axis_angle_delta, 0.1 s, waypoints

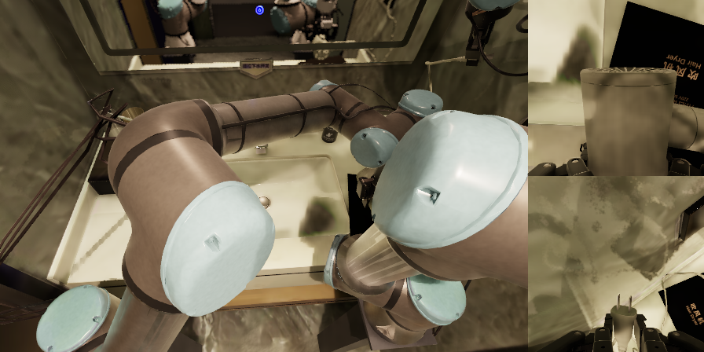R 443 -522 447, 11 -42 -90, -77 53 -35, 26. L 252 -340 136, -12 -3 -99, 5 -100 3, 66. Camera -115 9 777, 60 -5 -80, -7 -100 1

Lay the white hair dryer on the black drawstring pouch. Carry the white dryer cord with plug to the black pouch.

right position: 0.0 0.0 -1.4; rotation: 0.25 0.48 0.84 0.3; gripper: 0.0
left position: -1.0 -0.5 -1.8; rotation: -0.39 0.10 0.92 2.2; gripper: 2.6
